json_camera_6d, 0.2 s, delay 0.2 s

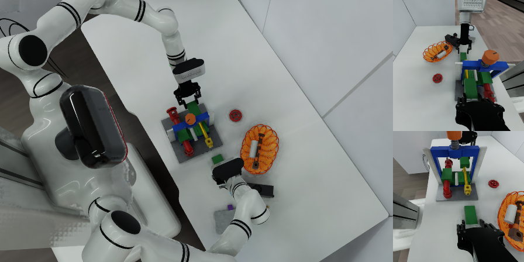R 94 137 1332, -19 -21 96, 92 -38 10, 49. L -20 -99 1335, 21 68 71, -92 39 -10, 36. Camera 1347, -1 -27 -96
{"right": {"position": [0.094, 0.137, 1.332], "rotation": [-0.347, -0.899, -0.267, 0.917, -0.385, 0.102], "gripper": 0.049}, "left": {"position": [-0.020, -0.099, 1.335], "rotation": [0.342, 0.625, -0.702, -0.916, 0.389, -0.100], "gripper": 0.036}}

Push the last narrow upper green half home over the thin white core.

{"right": {"position": [0.093, 0.136, 1.334], "rotation": [-0.355, -0.896, -0.268, 0.913, -0.394, 0.105], "gripper": 0.005}, "left": {"position": [-0.021, -0.099, 1.335], "rotation": [0.341, 0.625, -0.702, -0.916, 0.389, -0.099], "gripper": 0.000}}
